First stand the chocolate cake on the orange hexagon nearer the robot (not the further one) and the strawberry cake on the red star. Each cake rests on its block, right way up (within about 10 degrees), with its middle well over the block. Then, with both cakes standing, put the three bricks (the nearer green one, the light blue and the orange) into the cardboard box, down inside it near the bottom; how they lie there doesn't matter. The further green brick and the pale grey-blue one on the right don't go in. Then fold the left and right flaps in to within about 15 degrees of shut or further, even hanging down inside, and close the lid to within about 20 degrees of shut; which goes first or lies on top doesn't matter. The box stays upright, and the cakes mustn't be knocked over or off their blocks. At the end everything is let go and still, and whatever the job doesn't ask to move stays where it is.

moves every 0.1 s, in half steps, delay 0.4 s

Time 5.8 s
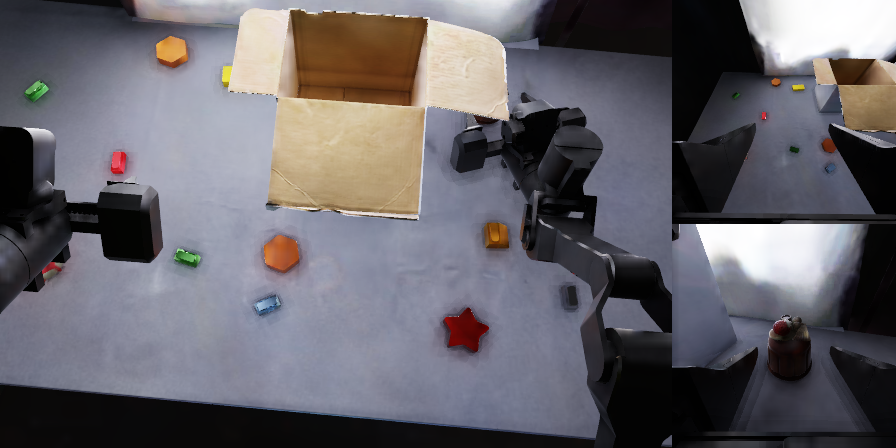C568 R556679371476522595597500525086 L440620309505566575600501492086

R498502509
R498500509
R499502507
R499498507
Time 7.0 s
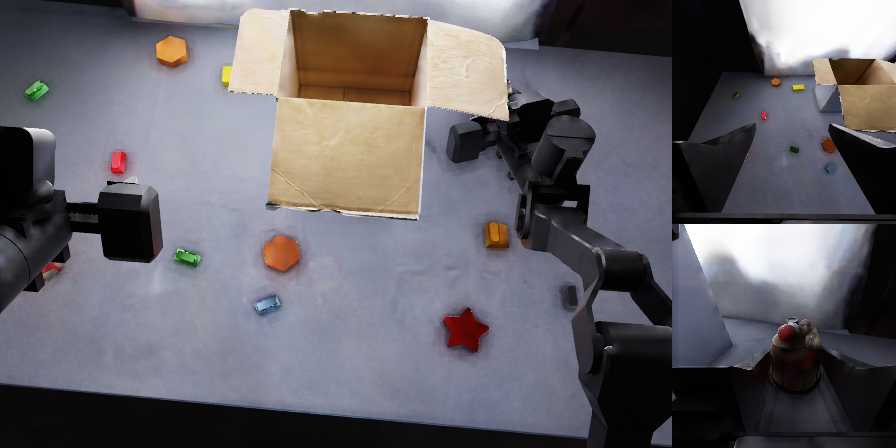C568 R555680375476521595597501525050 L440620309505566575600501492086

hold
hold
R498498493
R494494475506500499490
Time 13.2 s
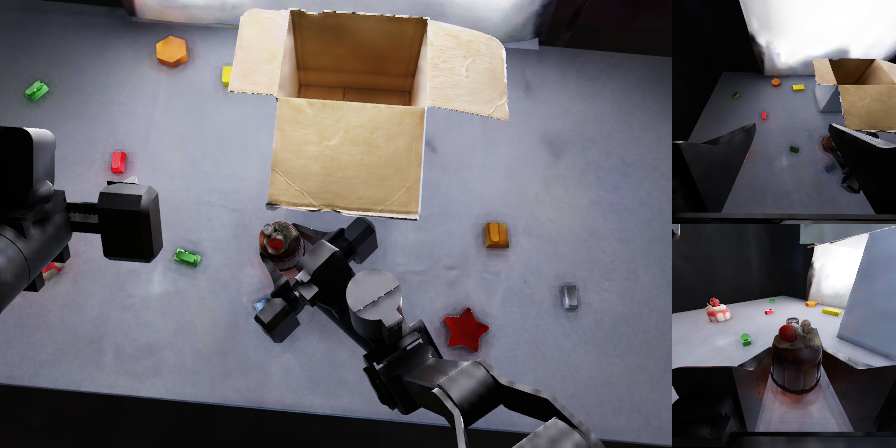C568 R478676314430521568570501572054 L440620309505566575600501492086

hold
hold
hold
hold
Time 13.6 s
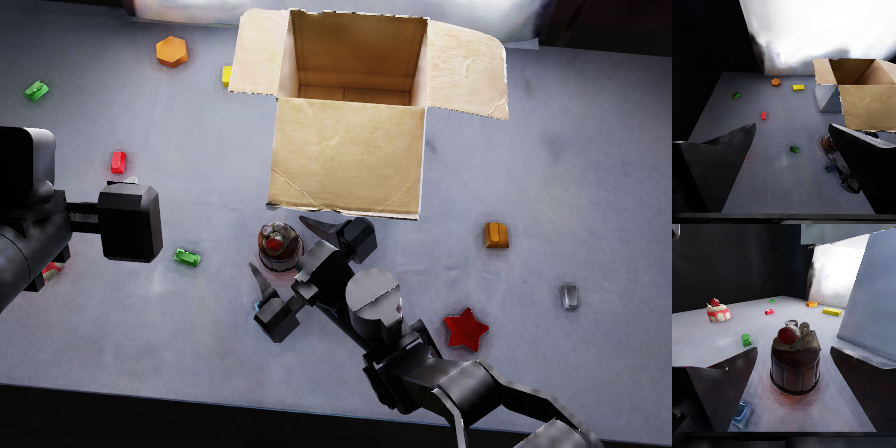C568 R478676314430521568570501572085 L440620309505566575600501492086

R504496498497500500500
R515490491493502499500
R526484480488502499500
R542478469481502498500
R553474458478502498500
R559478447476502499500
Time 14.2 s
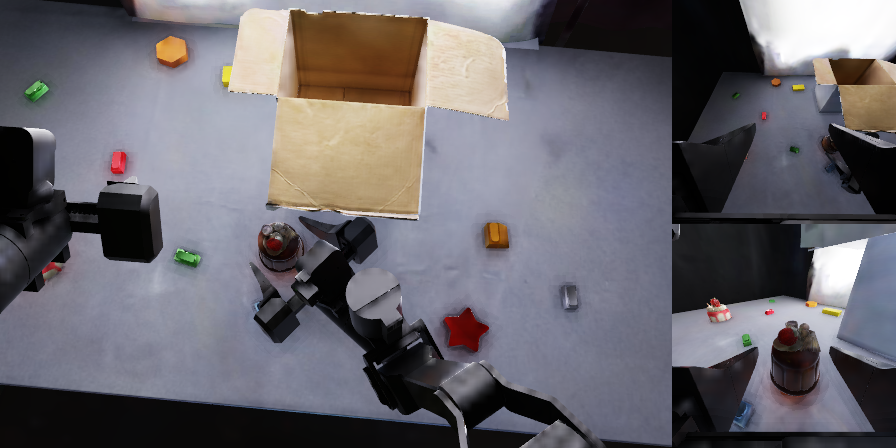C568 R478675313430522568570501571085 L440620309505566575600501492086

R560484437473502499500
R559492432473504499500
R556498432476504499500
R548504439480504499500
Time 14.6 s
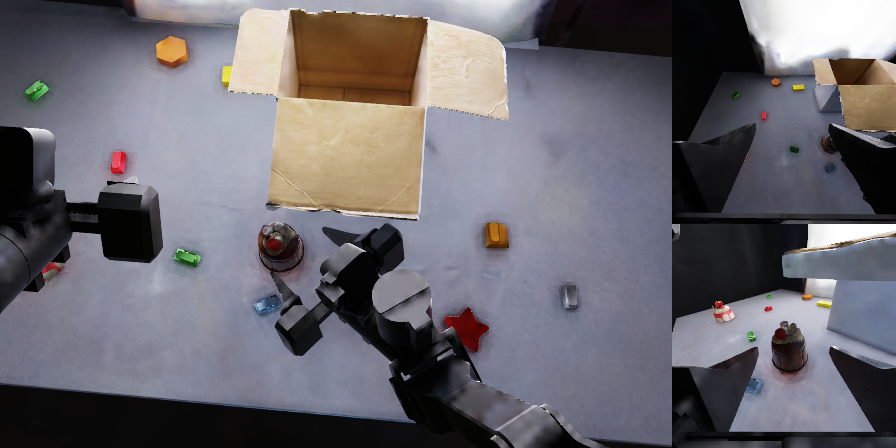C568 R487670307432531566572509569085 L440620309505566575600501492086

R536504452484502500500
R522506469489502501500
R507502488
hold
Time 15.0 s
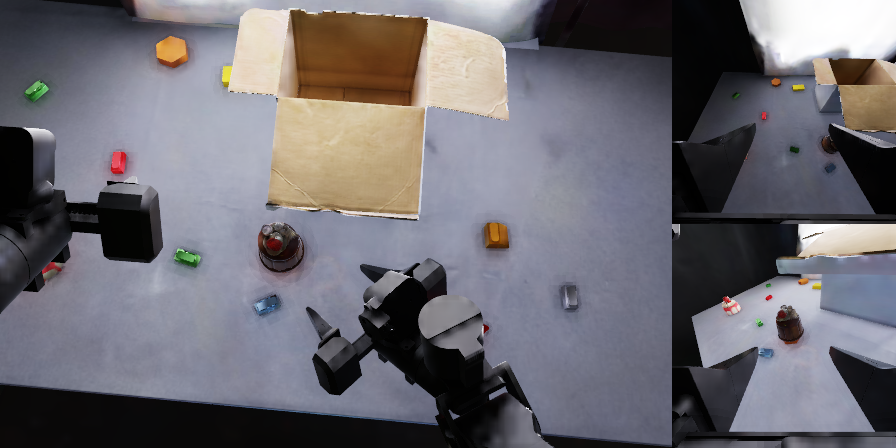C568 R499667294434542562574520565085 L440620309505566575600501492086

hold
hold
hold
hold
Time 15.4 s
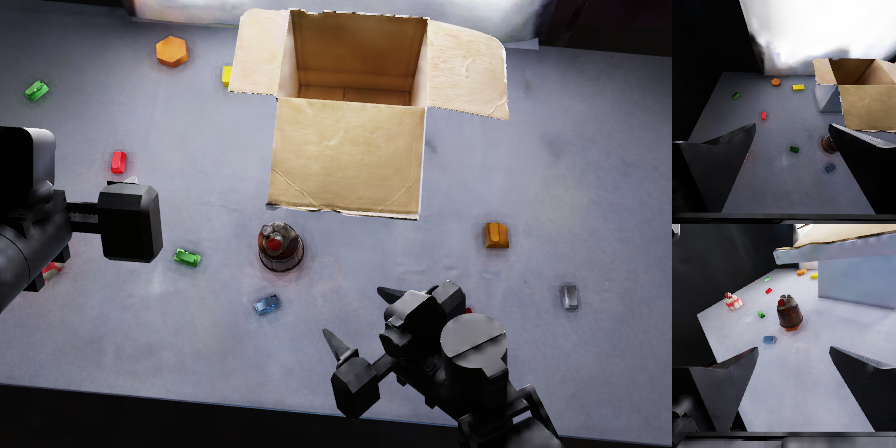C568 R503668289434546560574524562085 L440620309505566575600501492086

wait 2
R503498502498502499500
R510490513500506497500
R524480531498512496500
R536470544499518494500
R549456554499522494500
R561446556499526492500
R575436554497530490500
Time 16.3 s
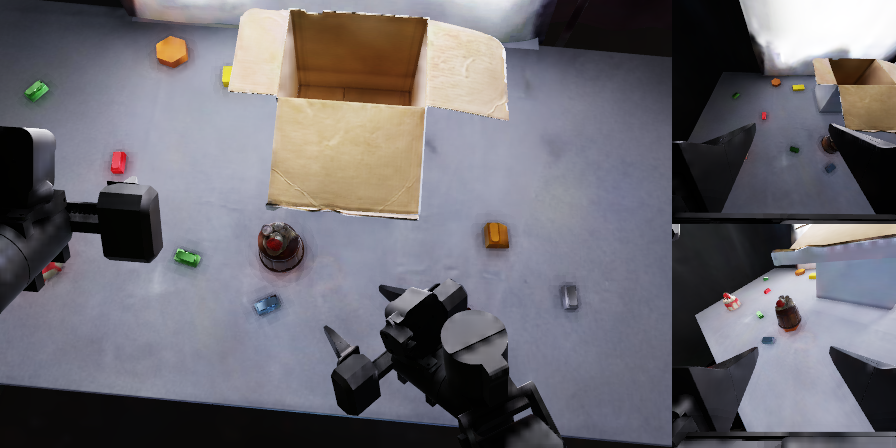C568 R504667290436547561576524560085 L440620309505566575600501492086

R585430547496532489500
R596422540496534489500
R604420526494534488500
R605414512494534488500
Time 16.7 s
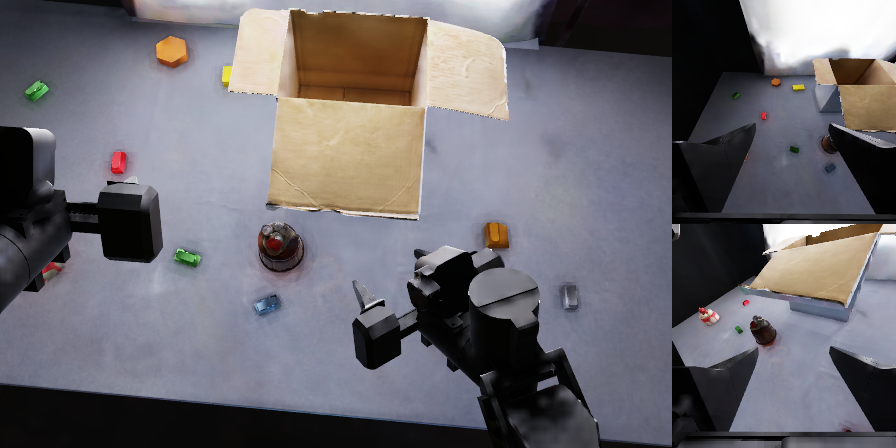C568 R514658301449550570586521547085 L440620309505566575600501492086

R606414497494534488500
R600420483494532488500
R592426471496530489500
R583432463495528491500
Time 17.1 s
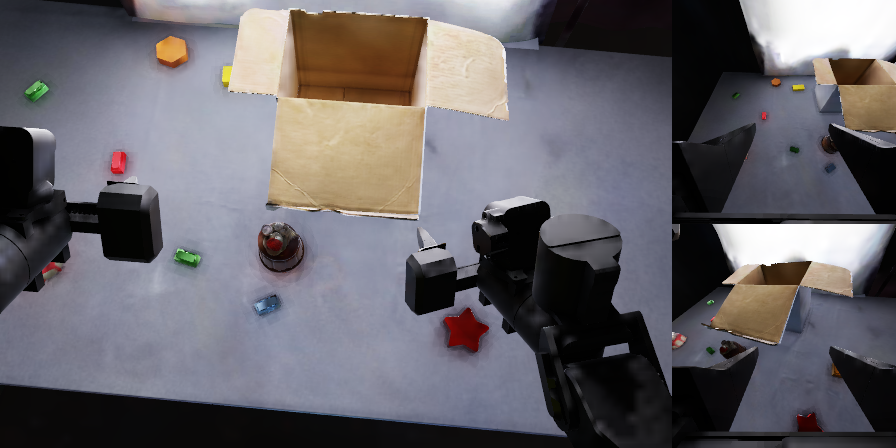C568 R533642308471556577596514526085 L440620309505566575600501492086

R569440461495524493500
R557452463495520493500
R539464470497514495500
R522478482500508497500
